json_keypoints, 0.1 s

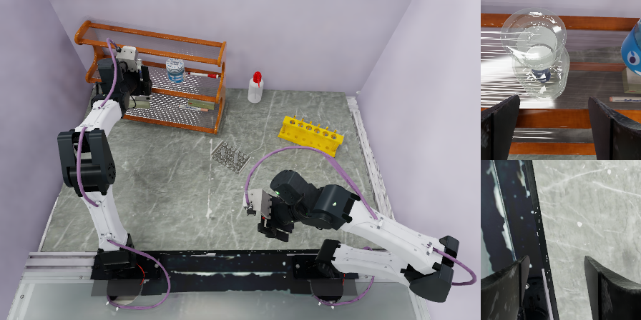R 84 -108 162, 7 57 -82, 99 -12 0, 56. L 602 323 178, 93 -16 -34, -16 -99 2, 70. Camera -172 18 948, 51 -5 -86, -1 -100 6
{"right": {"points": [75.3, -176.7, 260.2, 46.1, -104.0, 161.8, 121.2, -112.8, 162.0]}, "left": {"points": [491.0, 342.0, 218.6, 594.9, 278.7, 178.7, 609.6, 367.1, 177.1]}}

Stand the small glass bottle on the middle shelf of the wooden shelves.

{"right": {"points": [75.3, -176.8, 260.1, 45.6, -104.2, 161.7, 121.2, -113.0, 161.8]}, "left": {"points": [446.5, 354.3, 239.2, 551.5, 291.2, 201.7, 566.1, 379.7, 201.2]}}
